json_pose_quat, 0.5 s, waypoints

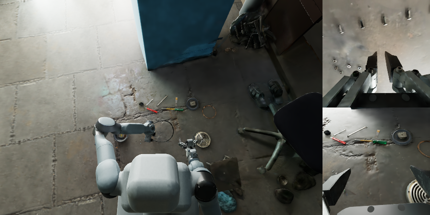R 296 -216 228, 80 11 -59, 14 -99 2, 101. L 337 77 34, 0 0 -100, 18 98 0, 14. Camera 77 -24 1554, 33 0 -94, 0 -100 0
{"right": {"position": [0.296, -0.216, 0.228], "rotation": [0.024, -0.888, -0.069, -0.454], "gripper": 0.101}, "left": {"position": [0.337, 0.077, 0.034], "rotation": [0.002, 0.088, 0.996, 0.001], "gripper": 0.014}}

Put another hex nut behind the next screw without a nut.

{"left": {"position": [0.379, 0.021, 0.027], "rotation": [0.004, 0.087, 0.996, 0.001]}}
